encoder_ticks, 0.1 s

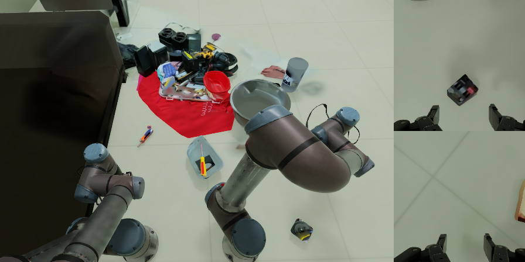R joints 34 -73 111 -128 -89 173, 398 -591 77, 2 2 -100, -77 -64 -3, 55. L joints 88 -115 152 -126 -90 -12, 244 325 59, 0 0 -100, -15 99 0, 71. Camera -135 -47 1066, 56 2 -83, 1 -100 -2
2433,1215,3307,595,1039,4011,55,3054,741,3772,610,1027,1914,71

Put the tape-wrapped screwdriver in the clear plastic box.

2326,1269,3257,590,1023,4011,54,3054,741,3772,610,1027,1914,72
